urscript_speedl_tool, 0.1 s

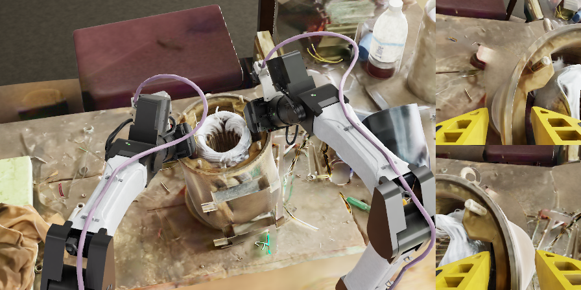R 88 999 984, -32 71 62, 91 6 40, 37. L -88 1028 940, 23 62 75, 93 -36 1, 37. Camera 1261, 0 74 67, 100 0 0

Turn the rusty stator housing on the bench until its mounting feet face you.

speedl(in_tool([0.000, 0.000, 0.005, 0.00, 0.00, 0.00]), a=5) # right
rq_move(154) # right
speedl(in_tool([0.000, 0.000, 0.000, 0.00, 0.00, 0.00]), a=5) # left
rq_move(154) # left
